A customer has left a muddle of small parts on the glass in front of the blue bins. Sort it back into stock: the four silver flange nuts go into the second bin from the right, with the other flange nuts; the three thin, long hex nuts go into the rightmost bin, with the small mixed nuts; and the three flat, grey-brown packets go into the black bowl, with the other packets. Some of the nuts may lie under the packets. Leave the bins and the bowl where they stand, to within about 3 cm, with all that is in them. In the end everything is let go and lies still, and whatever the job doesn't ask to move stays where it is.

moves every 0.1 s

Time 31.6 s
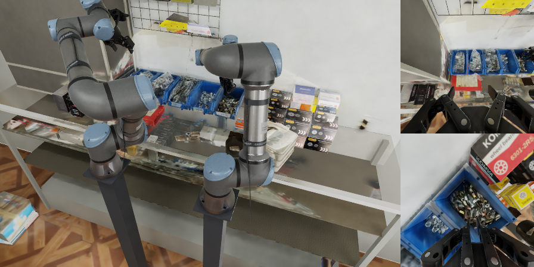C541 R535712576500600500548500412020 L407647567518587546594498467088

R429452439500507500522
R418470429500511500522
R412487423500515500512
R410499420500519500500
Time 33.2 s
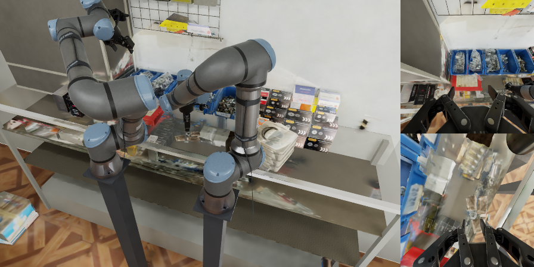C541 R482738532500600500510500400042 L407647567518587546594498467088

R499506497
R500503498
R500502498
hold
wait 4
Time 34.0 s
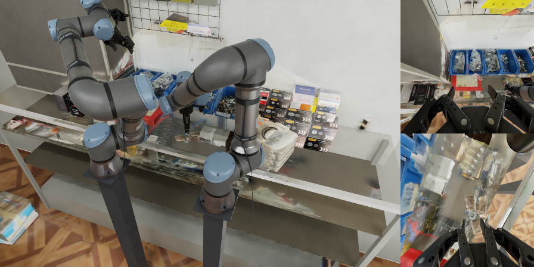C541 R481739531500600500510500400042 L407647567518587546594498467088

hold
R503506501
R505512501
R505517501
R505519500
R503518500
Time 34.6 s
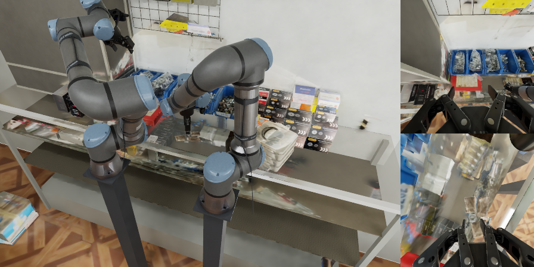C541 R482742531500600500510500400042 L407647567518587546594498467088

R502516500
R501513500
R501510500
R501506500
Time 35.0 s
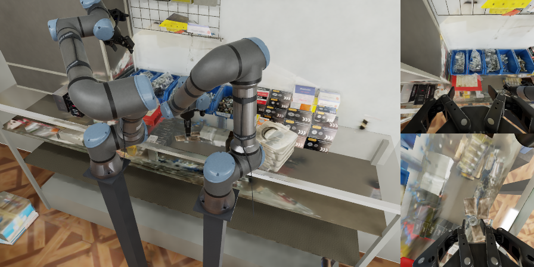C541 R483746531500600500510500400042 L407647567518587546594498467088

R501504501
R501502501500500500460
R501501501500500500460
R501500501500500500460
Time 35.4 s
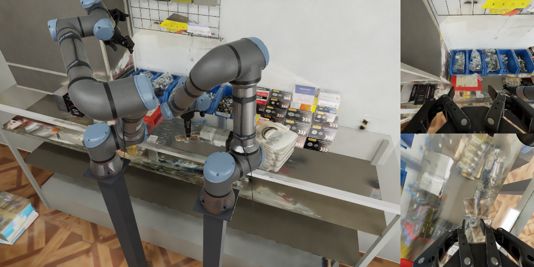C541 R483747531500600500510500400037 L407647567518587546594498467088

hold
R500500500500500500468
R500500500500500500475
R500500500500500500475
